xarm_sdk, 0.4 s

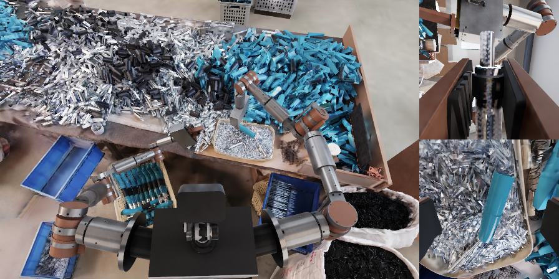R 591 -193 158, 8 -11 -99, 88 -46 12, 72. L 509 9 204, 6 -91 40, 10 40 91, 17. Camera -149 -18 1222, 51 -1 -86, -2 -100 0
right.set_servo_cartesian([591.1, -193.2, 157.8, 172.9, 3.4, 62.1])
right.set_gripper_position(848)
left.set_servo_cartesian([509.2, 8.8, 203.9, 66.3, 6.9, 1.0])
left.set_gripper_position(204)

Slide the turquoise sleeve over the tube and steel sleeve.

right.set_servo_cartesian([606.5, -219.3, 145.6, 174.0, 5.2, 48.1])
right.set_gripper_position(850)
left.set_servo_cartesian([510.7, 7.9, 206.2, 66.2, 6.5, 1.1])
left.set_gripper_position(0)
